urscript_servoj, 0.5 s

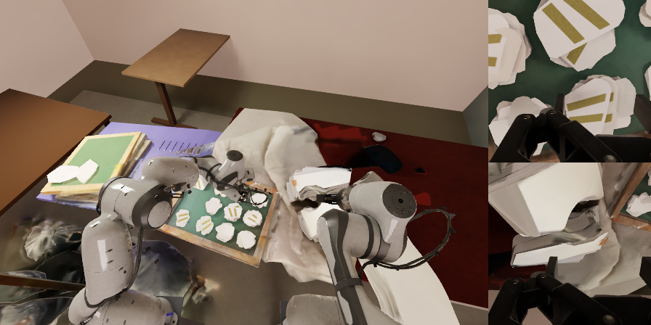R joints -4 -64 -8 -161 -2 126 -8, 348 -364 401, 49 2 -87, 2 100 3, 89. L joints -7 33 -23 -110 20 141 -10, 551 -4 63, 3 -1 -100, 55 83 1, 77. Camera -48 -64 1094, 62 3 -78, 3 -100 -1
servoj([-0.0662, -1.1147, -0.1359, -2.8026, -0.0382, 2.2036, -0.1404]) # right
rq_move(0) # right
servoj([-0.1231, 0.5788, -0.4056, -1.9193, 0.3525, 2.4567, -0.1735]) # left
rq_move(33) # left

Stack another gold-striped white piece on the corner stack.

servoj([-0.1543, 0.6448, -0.4099, -1.8063, 0.3543, 2.3771, -0.1485]) # left
rq_move(34) # left
